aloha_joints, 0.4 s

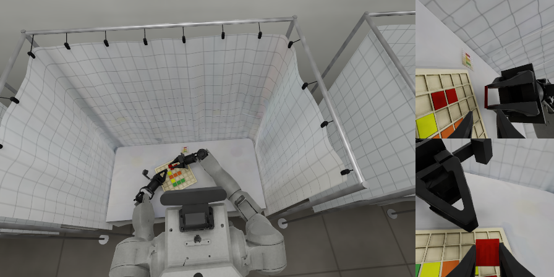R joints -18 -10 37 73 -4 11 68, 487 169 94, -20 96 -21, 96 23 14, 22. L joints -25 6 10 -107 56 38 23, 452 210 95, 80 -57 -19, -14 -48 86, 23. Camera 37 -30 1355, 44 -3 -90, -7 -100 0
[-0.432, 0.110, 0.174, -1.872, 0.979, 0.667, 0.406, 0.25, -0.315, -0.167, 0.645, 1.275, -0.063, 0.188, 1.195, 0.25]

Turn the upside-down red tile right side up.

[-0.403, 0.140, 0.133, -1.853, 1.019, 0.640, 0.369, 0.27, -0.315, -0.167, 0.645, 1.275, -0.063, 0.188, 1.195, 0.23]
